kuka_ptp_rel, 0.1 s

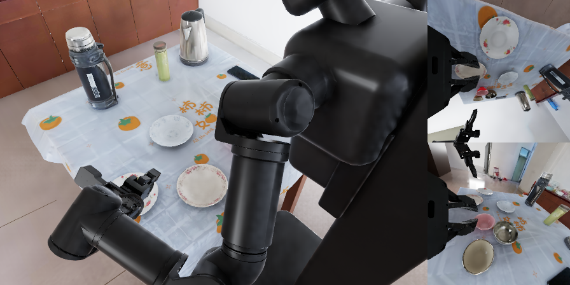R joints 27 -21 -27 -125 -97 77 -18, 283 -176 174, 43 65 -63, -2 -69 -73, 24. L joints 25 35 42 -112 75 87 -19, 286 322 175, 43 -65 -63, 1 -69 73, 24. Camera -212 527 909, 50 -44 -75, -67 -75 0

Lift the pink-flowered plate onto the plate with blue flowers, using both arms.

R: PTP_REL {A1 0.25, A2 -0.04, A3 0.00, A4 -0.14, A5 0.08, A6 -0.16, A7 0.21}
R: GRIP(22.9)
L: PTP_REL {A1 -0.04, A2 -0.05, A3 -0.08, A4 0.03, A5 0.15, A6 0.01, A7 0.13}
L: GRIP(22.9)
